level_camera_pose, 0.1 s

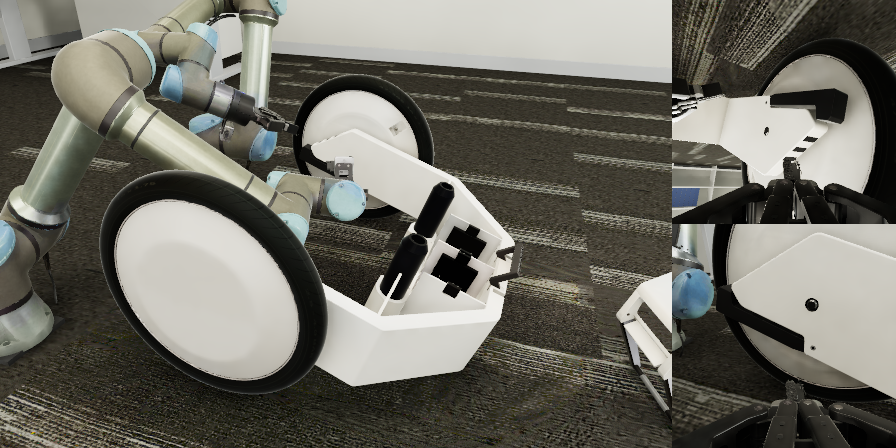R 15 555 1148, -1 39 92, 100 2 0, 0. L -108 421 1244, 87 44 23, -27 2 96, 0. Camera 707, 0 49 87, 100 0 0
R504639537499539592600502500000 L473605561587544523473502596000

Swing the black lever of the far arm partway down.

R504639537499539592600502501000 L473606561
